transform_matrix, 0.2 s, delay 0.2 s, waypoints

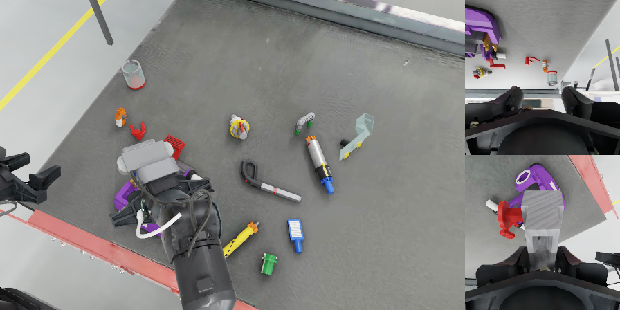R 301 16 212, 34 56 -76, -74 66 16, 26. L 284 274 175, 82 -3 -57, 3 100 -1, 53. Camera 131 -195 760, 46 17 -87, 35 -94 0
right matrix: -0.589 -0.736 0.335 0.301 -0.507 0.659 0.555 0.016 -0.629 0.157 -0.761 0.212; gripper: 0.026
left matrix: -0.574 0.033 0.818 0.284 0.013 0.999 -0.032 0.274 -0.819 -0.008 -0.574 0.175; gripper: 0.053

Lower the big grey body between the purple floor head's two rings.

right matrix: -0.569 -0.733 0.373 0.310 -0.483 0.665 0.570 0.019 -0.666 0.144 -0.732 0.217; gripper: 0.000
left matrix: -0.570 0.045 0.820 0.285 0.023 0.999 -0.038 0.274 -0.821 -0.003 -0.571 0.177; gripper: 0.054
